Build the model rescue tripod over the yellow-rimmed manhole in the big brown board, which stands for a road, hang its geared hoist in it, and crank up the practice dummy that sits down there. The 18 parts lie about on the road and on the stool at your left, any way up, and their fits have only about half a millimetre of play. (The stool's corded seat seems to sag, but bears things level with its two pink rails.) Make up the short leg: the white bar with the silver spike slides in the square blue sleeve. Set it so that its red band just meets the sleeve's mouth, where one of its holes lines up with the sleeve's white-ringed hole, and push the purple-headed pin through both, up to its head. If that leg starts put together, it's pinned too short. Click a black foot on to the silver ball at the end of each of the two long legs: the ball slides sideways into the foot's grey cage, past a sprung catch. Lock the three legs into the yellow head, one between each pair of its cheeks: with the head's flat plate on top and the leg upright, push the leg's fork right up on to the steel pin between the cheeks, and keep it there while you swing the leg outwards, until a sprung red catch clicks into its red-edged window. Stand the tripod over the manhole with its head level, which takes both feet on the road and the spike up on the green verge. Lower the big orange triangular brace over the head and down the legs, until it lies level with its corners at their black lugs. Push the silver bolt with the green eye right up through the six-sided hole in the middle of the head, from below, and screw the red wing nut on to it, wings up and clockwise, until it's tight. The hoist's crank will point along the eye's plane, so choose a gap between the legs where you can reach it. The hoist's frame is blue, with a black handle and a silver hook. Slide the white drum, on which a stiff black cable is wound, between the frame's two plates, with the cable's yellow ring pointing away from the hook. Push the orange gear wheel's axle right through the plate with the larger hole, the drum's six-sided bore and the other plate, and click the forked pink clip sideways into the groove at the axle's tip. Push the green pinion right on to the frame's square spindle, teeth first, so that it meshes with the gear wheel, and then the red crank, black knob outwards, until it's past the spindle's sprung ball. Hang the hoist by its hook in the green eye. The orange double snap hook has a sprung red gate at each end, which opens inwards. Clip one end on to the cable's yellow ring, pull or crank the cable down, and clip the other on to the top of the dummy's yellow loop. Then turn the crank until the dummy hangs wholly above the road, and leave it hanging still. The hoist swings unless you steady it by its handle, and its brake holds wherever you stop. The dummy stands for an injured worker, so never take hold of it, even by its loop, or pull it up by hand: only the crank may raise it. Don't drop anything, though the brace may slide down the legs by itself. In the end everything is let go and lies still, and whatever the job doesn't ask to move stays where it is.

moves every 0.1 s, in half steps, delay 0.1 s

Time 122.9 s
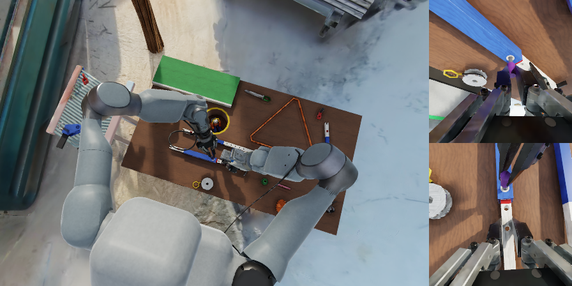C576 R511845314452587513528501596014e579697283 L501838316522586454588502547010e421712334

L500510500
L500508500
L500510500
L498510500
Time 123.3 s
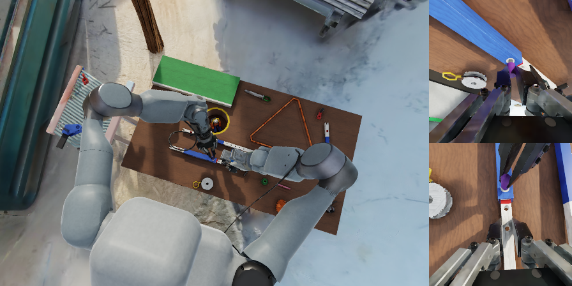C576 R511845314452587513528501596014e579697283 L501840316522586454588502547010e421713334

L498510500
L500510500
L500510500
L498506500
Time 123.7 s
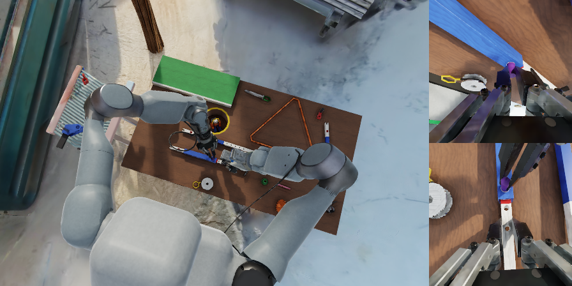C576 R512845314453587513528501596014e579697283 L502841316522586454589502546010e422713333

L498506500
L498506500
L498506500
L498506500
L498506500
L498506500
L498506500
R500500500500500502516 L498506500500500500516
R500500500500500502516 L498506500500500500516
